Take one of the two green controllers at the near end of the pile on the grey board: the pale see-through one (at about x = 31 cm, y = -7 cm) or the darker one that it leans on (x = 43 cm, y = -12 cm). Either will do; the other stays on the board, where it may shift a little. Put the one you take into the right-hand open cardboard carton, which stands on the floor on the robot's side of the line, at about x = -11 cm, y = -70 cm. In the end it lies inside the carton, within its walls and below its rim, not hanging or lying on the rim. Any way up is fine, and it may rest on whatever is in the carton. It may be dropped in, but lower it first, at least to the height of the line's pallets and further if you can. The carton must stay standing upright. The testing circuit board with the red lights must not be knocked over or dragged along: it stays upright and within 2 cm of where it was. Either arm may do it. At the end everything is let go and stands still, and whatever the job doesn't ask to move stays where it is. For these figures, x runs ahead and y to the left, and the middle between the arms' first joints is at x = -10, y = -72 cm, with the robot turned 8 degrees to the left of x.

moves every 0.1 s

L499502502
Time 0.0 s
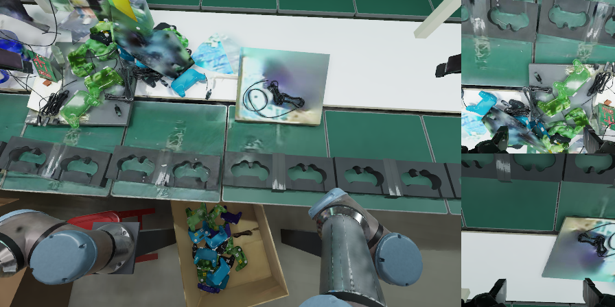C571 R616585324501587550400500502088 L387587328500588547400500501087

L498509509499503502500
L494519518498506504500
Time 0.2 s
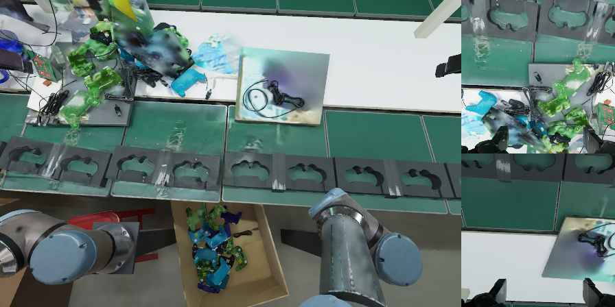C571 R616585324501587550400500502088 L387588328500588547400499501087

L490533529496511507500
L484547539494515510500
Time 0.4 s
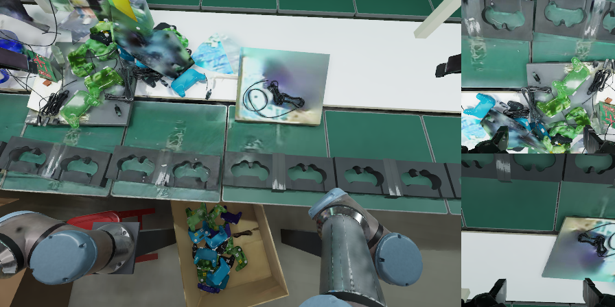C571 R616585324501587550400500502088 L386591331500589546400497505087

L476561547493518512500
L468575550492522513500
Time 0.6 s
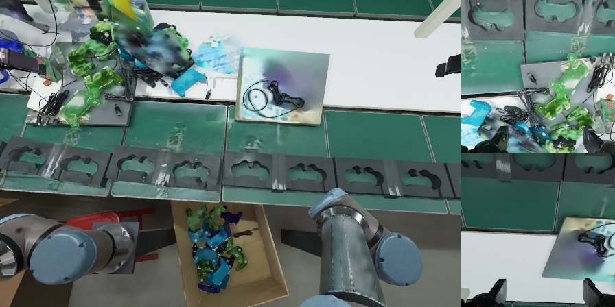C571 R616585324501587550400500502088 L383597337498590544401492513087

L459587550491524513500
L451596546490526513500
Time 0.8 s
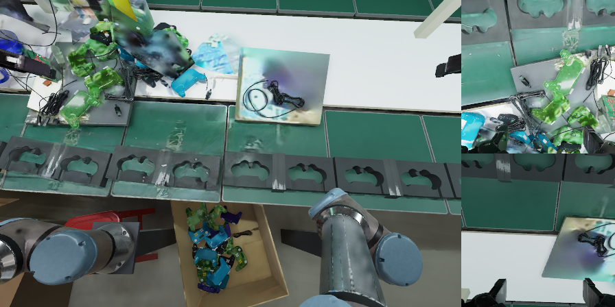C571 R616585324501587550400500502088 L379607343497591541403487522087

L445602540490527512500
L442604531490527511500
